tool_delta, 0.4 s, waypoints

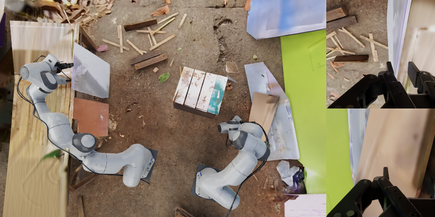R 661 1765 37, 90 41 13, -40 91 -9, 50. L -694 1263 415, 20 89 40, -98 21 2, 28. Camera 1794, -6 99 9, 100 6 0

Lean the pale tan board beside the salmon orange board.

R499498498500500500501 L501500500500500500499
